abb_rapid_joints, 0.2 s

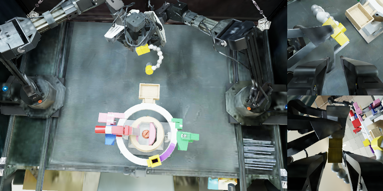R joints -42 39 -15 95 110 9, 135 0 277, -89 41 20, -37 -40 -84, 26. L joints 36 11 -9 -35 83 73, 153 47 247, -41 -41 -82, -79 61 10, 19. Camera -254 -10 1008, 27 1 -96, 4 -100 0
T_ROB_R: MoveAbsJ [-41.8,39.2,-15.0,94.9,109.7,9.3], vmax, fine, tool0;
T_ROB_R: g_MoveTo 25.7;
T_ROB_L: MoveAbsJ [35.5,10.9,-9.3,-35.1,82.8,73.1], vmax, fine, tool0;
T_ROB_L: g_MoveTo 18.8;

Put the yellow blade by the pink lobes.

T_ROB_R: MoveAbsJ [-42.1,39.1,-14.9,94.9,109.6,9.1], vmax, fine, tool0;
T_ROB_R: g_MoveTo 0.5;
T_ROB_L: MoveAbsJ [35.4,10.8,-9.2,-35.1,82.5,73.3], vmax, fine, tool0;
T_ROB_L: g_MoveTo 20.1;
